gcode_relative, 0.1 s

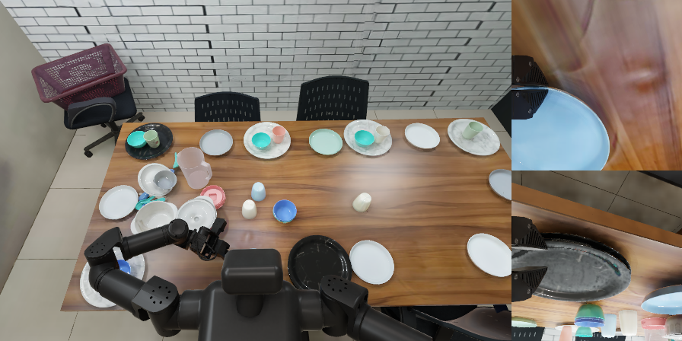R 73 -353 68, 77 32 -55, 50 21 84, 22. L 229 82 47, -17 -40 -90, -33 -84 43, 4. Camera -89 -24 1273, 55 0 -84, -1 -100 -1

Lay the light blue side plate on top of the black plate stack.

T1 G91 G1 X-0.4 Y0.6 Z5.1 A0.0 B0.0 C0.0 S21.9
T2 G91 G1 X0.5 Y0.1 Z4.5 A0.0 B0.0 C0.0 S0.0
